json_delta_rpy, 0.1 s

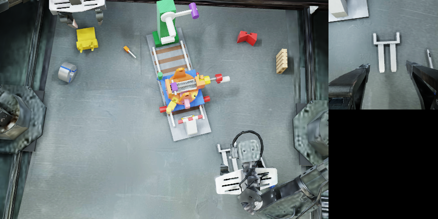R -105 -186 63, 52 10 -85, 19 -98 0, 55. L 295 260 69, -1 -4 -100, -15 99 -4, 64. Camera -184 7 948, 25 1 -97, 5 -100 1

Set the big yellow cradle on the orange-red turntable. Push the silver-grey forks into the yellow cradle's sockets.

{"right": {"position": {"x": -0.3, "y": 0.2, "z": -0.6}, "rotation": {"roll": 0.2, "pitch": 0.1, "yaw": 0.0}}, "left": {"position": {"x": 0.5, "y": 2.3, "z": -2.6}, "rotation": {"roll": 0.2, "pitch": 0.3, "yaw": 0.4}, "grip": 0.99}}
